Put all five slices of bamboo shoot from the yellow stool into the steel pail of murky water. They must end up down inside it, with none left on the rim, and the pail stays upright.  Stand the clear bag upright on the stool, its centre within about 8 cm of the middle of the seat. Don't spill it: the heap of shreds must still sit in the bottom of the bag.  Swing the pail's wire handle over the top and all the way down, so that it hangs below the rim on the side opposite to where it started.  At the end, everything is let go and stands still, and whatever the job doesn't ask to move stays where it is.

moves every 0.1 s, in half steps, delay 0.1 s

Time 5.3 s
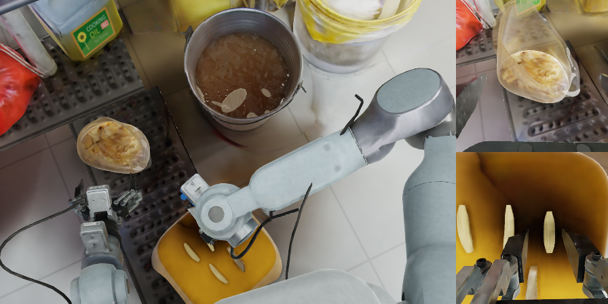C576 R493815285498600502574500567034e574710318 L432800314488555583599501513101e455751163

R501500502502498501473
R501502502502498501473
R502502501500498500481
hold
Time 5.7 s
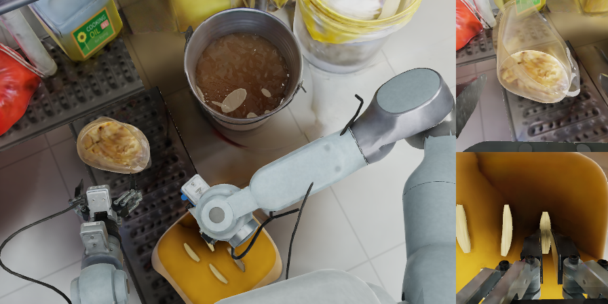C576 R494815286498600503574500568009e574710318 L432800314488555583599501513101e455751163

hold
hold
R502470507
R502440513501500502500
R501428538507498506491
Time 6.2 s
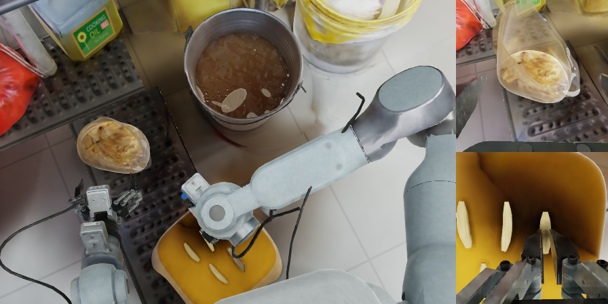C576 R494811286498600503574500568009e575707319 L432800314488555583599501513101e455751163

R504434556508498509491
R508446565508498509492
R508456563508498507492e536444507
R504476537505498504491e515456507
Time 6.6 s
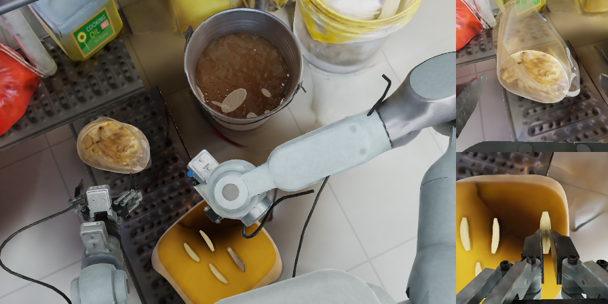C576 R495799297493599508573500569009e583699320 L432800314488555583599501513101e455751163

R507482540503498503492
R511482553505498506492
R511476574508500507492
R510482572507500506492
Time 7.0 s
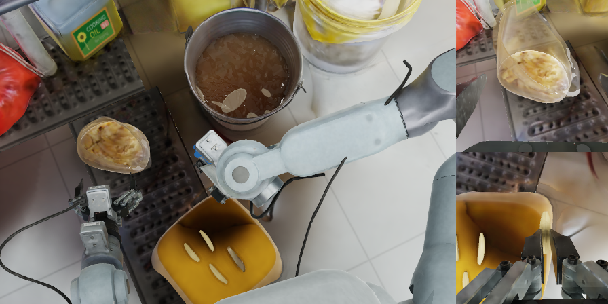C576 R497795307489599511571500570009e588691320 L432800314488555583599501513101e455751163

R508486576507500506492
R511490574505500506492e522466496
R510492576505500504492e517462499
R516496580508500502492
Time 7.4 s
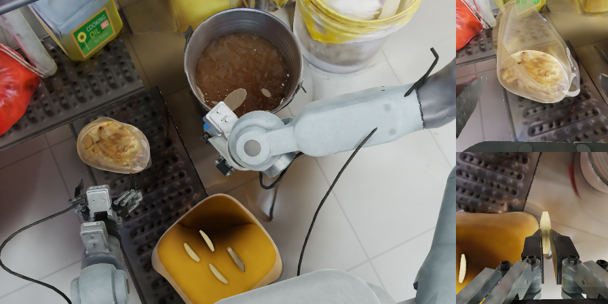C576 R498793321484598514570501571009e594687319 L432800314488555583599501513101e455751163

R515498576505502504492
R515500574505502506492
R512498577505500506492e506466500
R513498575505500504492e497458503
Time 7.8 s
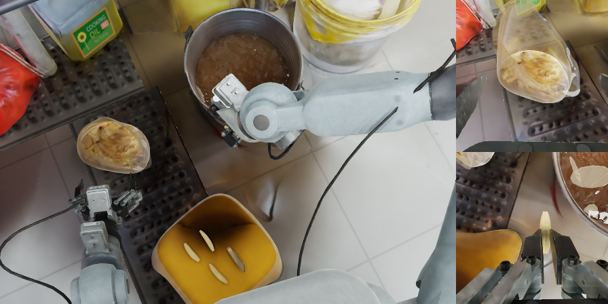C576 R500792336481597517570501572009e598683318 L432800314488555583599501513101e455751163

R513496581508500502492
R512498577505500504492
R515498576505500504492
R516502578507502504491e490470505
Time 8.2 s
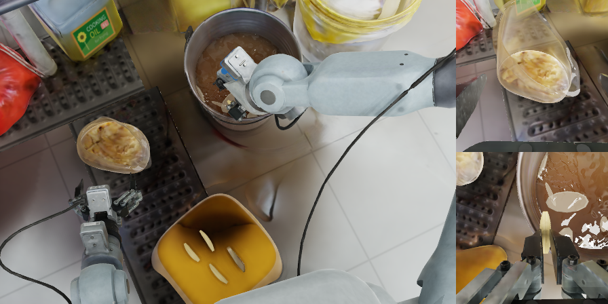C576 R502792351477595521569501573009e598678318 L432800314488555583599501513101e455751163

R512506577505502506492e481466507
R514506577506500502491
R513520575506502502491
R509534567505502504492
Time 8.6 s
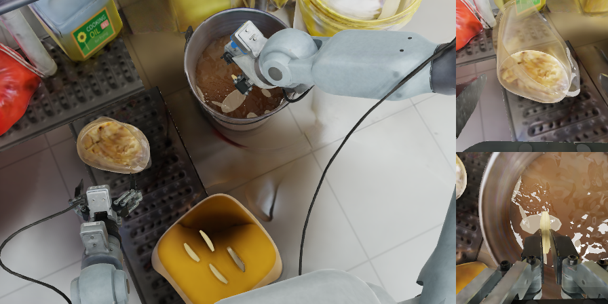C576 R504793366474594524569500573009e595675319 L432800314488555583599501513101e455751163

R509544559e463502512
R508554548e454506515
R505558545502502499492
R505566537
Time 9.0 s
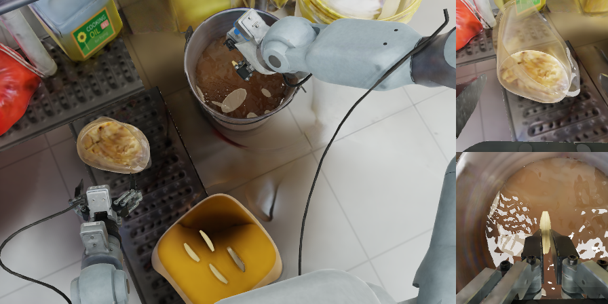C576 R504800375473593525569501572009e589676321 L432800314488555583599501513101e455751163

R504572522500504500492
R499572516
R499574510499504498492e457542504
R499574510e453544503
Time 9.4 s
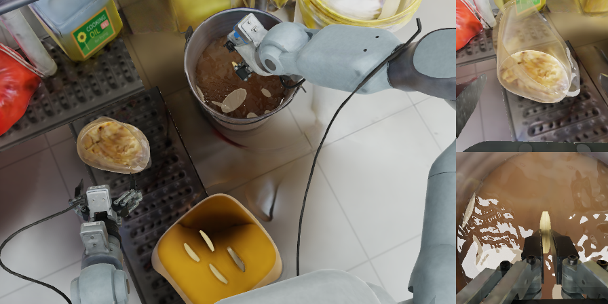C576 R504816381473593526571500571009e581686323 L432800314488555583599501513101e455751163

R498574512499504498492
R503576511
R499574510
R501572511499504498492
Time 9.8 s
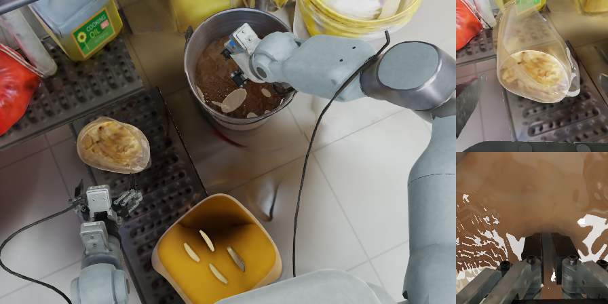C576 R502830383475593526572500569009e572696322 L432800314488555583599501513101e455751163

R501564511
R502544509
R506536508
R502534509500502500492
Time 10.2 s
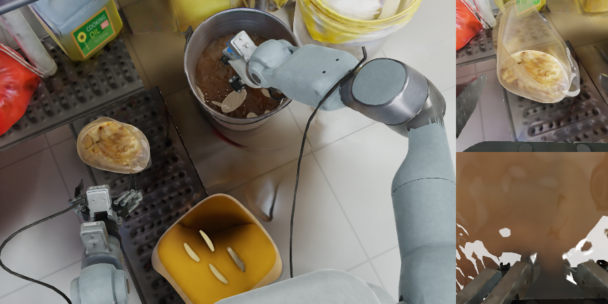C576 R502841384476594526573500568009e565706320 L432800314488555583599501513101e455751163

R499534504
R501526502501502498492
R503520503
R499518502
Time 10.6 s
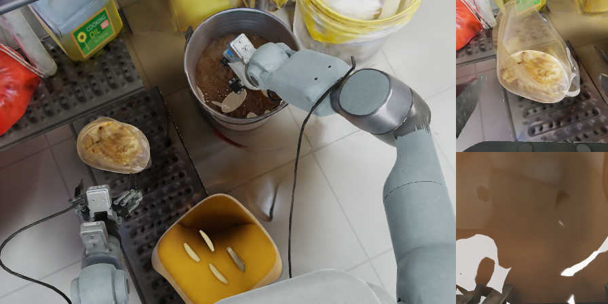C576 R502847385476594526574500567009e561711318 L432800314488555583599501513101e455751163

R500518500
R502514501
R500514500498502499525
R500516500498502499525
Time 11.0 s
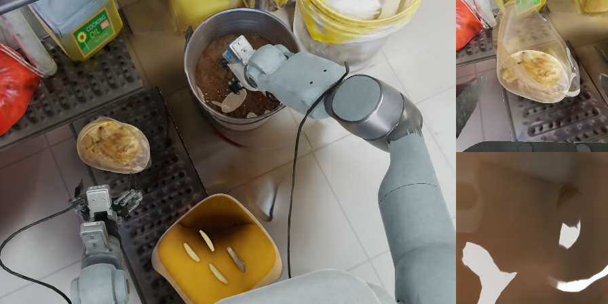C576 R502850386477594526574500567010e559714317 L432800314488555583599501513101e455751163

R501512498500500500521e500516492
R501506498500500500506e507510496
R501502498
R504502499
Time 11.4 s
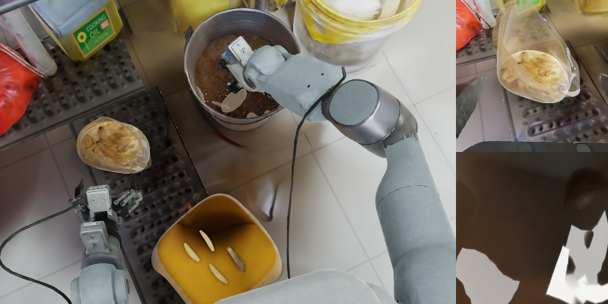C576 R501851386477594526574500567033e558716315 L432800314488555583599501513101e455751163

R504502499
R504502499
hold
hold
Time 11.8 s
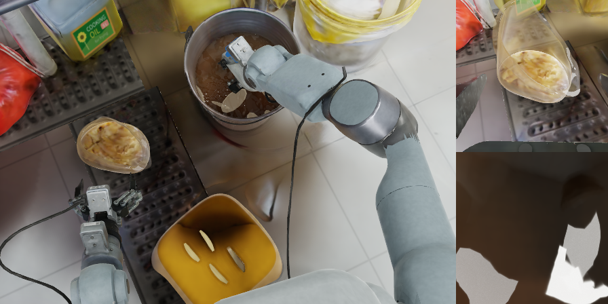C576 R502851386477594526574500567033e560715316 L432800314488555583599501513101e455751163

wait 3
R502472494
R505442491502498501500
R498404491501494502500
R491388483501494504500
R490382478501494504500
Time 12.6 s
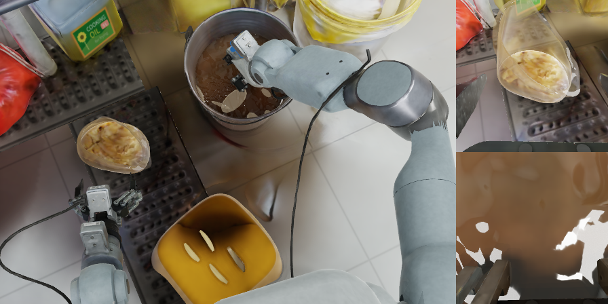C576 R505838385477594527574499567033e569704320 L432800314488555583599501513101e455751163

R493382475501492504500
R493382475501492504500e568424502
R494382477501494504500e564428496
R491388462
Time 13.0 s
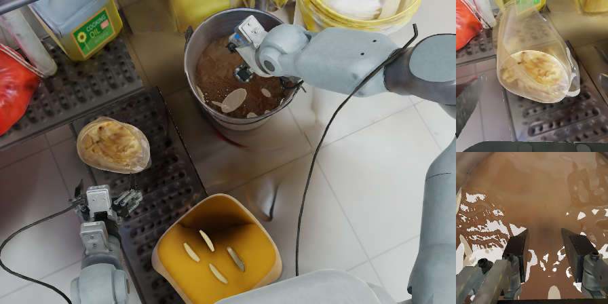C576 R506815381475593527571499570033e583688322 L432800314488555583599501513101e455751163

R490392449499496502500
R483418432498496499500
R480438427498498499500
R479464418494498498500e501454498
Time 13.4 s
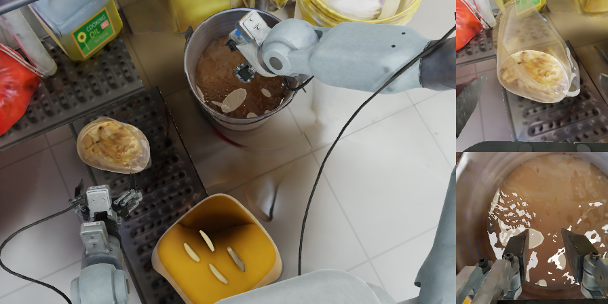C576 R505798373475593527571499570033e593677320 L432800314488555583599501513101e455751163

R481478423495500496500e487456502
R483486430497500495500
R484494428495502496500
R481498425495502496500
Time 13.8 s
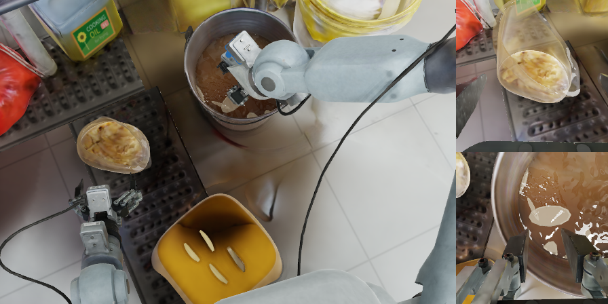C576 R502793356478595523572500569033e592670320 L432800314488555583599501513101e455751163

R478496429496502499500
R478498427496502499500e475484507
R481500425495502496500e470484508
R482500428495500494500
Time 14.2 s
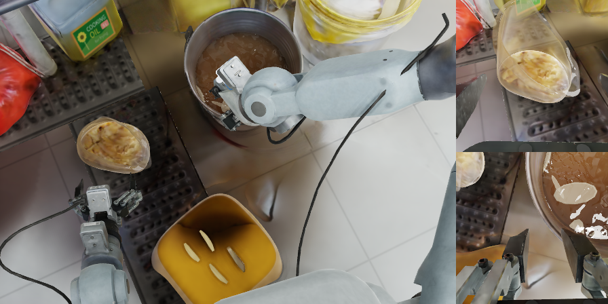C576 R500793344480596521574501567033e590669321 L432800314488555583599501513101e455751163

R483500430495502496500
R481500425495502496500
R481500425495502496500
R481500425494502498500
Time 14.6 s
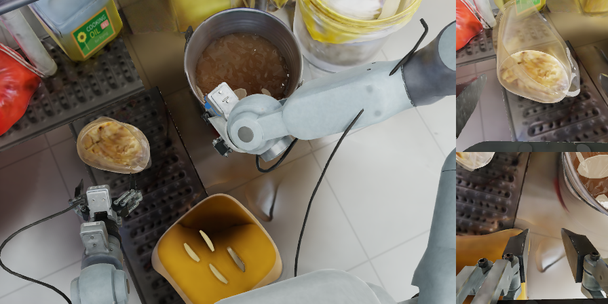C576 R497793328485597518576500565033e584669322 L432800314488555583599501513101e455751163

R483502426495502496500e477524506
R483502424495502496500e475530507
R479506423494502498500
R481508425495502496500
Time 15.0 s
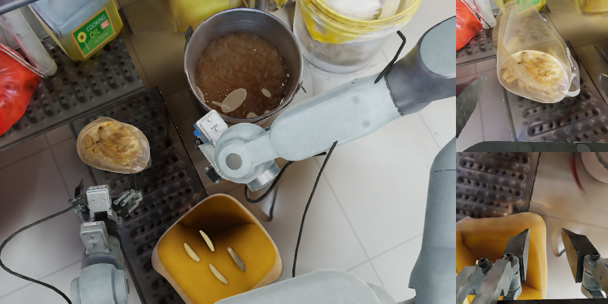C576 R494793314488598515578500563033e579674324 L432800314488555583599501513101e455751163

R483510426493502496500
R484516428493504496500e470552501
R485524431493504496500e473568500
R484528428493504496500
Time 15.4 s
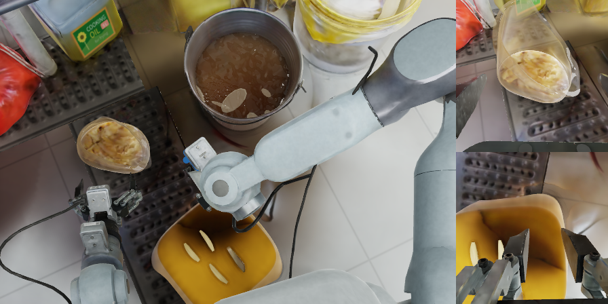C576 R491796300491599511580500561033e572680324 L432800314488555583599501513101e455751163

R486532437493504496500
R486534448493504496500e475564492
R491532462495506494500e486566490
R490526465495504496500
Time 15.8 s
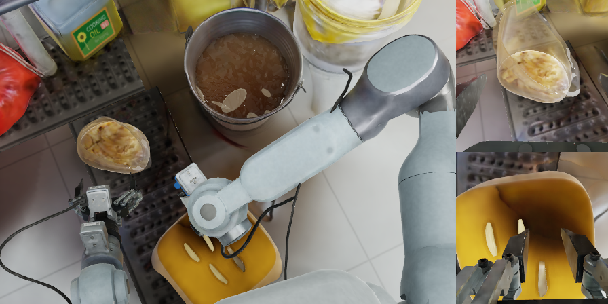C576 R489802288495600507581500558033e566692324 L432800314488555583599501513101e455751163

R490518476
R494514484498502499500
R496514484e498530493
R498514487499502498500e498532491
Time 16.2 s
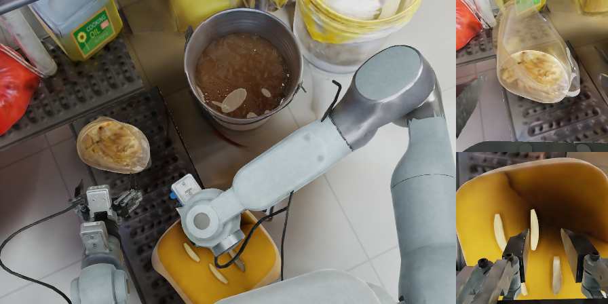C576 R487806283496600505582500557033e563698322 L432800314488555583599501513101e455751163

R496512486
R495512490498502499500
R495510488
R497510489498502499500
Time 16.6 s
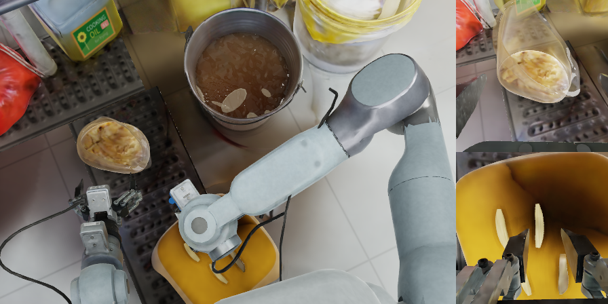C576 R487808281498600504583500556033e563702321 L432800314488555583599501513101e455751163

R497508491
R499506498
Re501510496
Re501510496
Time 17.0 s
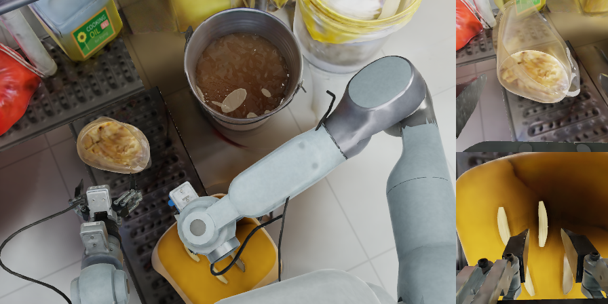C576 R487809280498600503583500556033e562703321 L432800314488555583599501513101e455751163

hold
hold
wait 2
R498508499
R498516501
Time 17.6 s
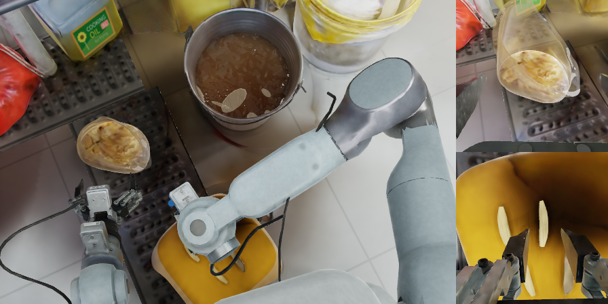C576 R487810280498600503583500556033e563705320 L432800314488555583599501513101e455751163

R499520498
R501514496
R501512496
R499514498499500498500
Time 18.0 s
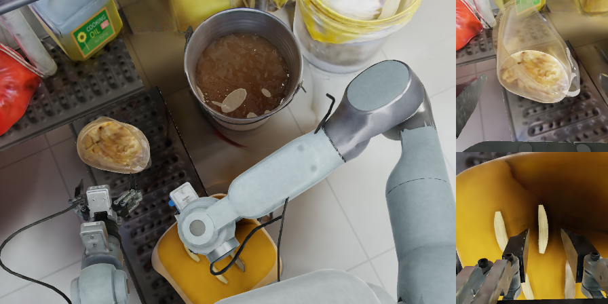C576 R487812280498600503583500555033e562706320 L432800314488555583599501513101e455751163

R499518498
R499512498e504518493
R501506496500500500474e508516494
R503506497500502500474
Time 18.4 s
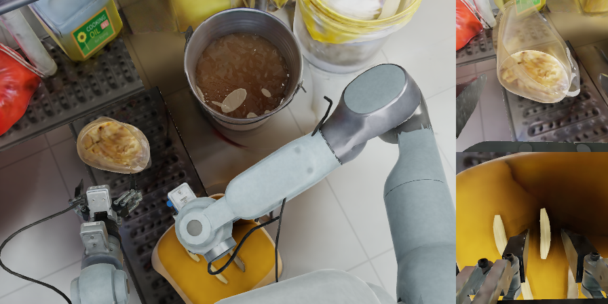C576 R486814280499600503583499555029e562708319 L432800314488555583599501513101e455751163

R504506499500500500482
R504504499
R504502499
R504502499
R504502499
R502502499
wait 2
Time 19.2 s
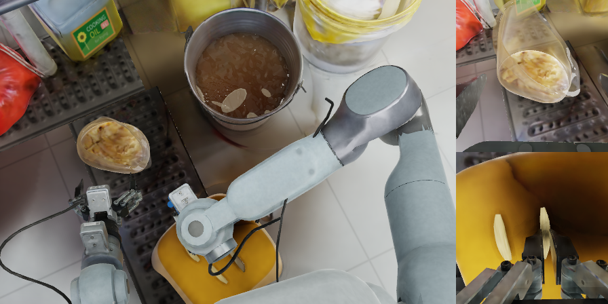C576 R486815280498600503583500555008e563708319 L432800314488555583599501513101e455751163

R503472505
R501442511
R495426538507496506492
R500428556510492509492
R508442563508494509492
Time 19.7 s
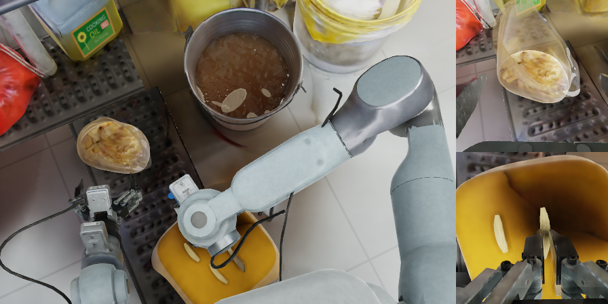C576 R488805285497600505583499556008e566702321 L432800314488555583599501513101e455751163

R504452562508494509492
R502472536505496506492
R501476538505496506492
R505476554505494506492
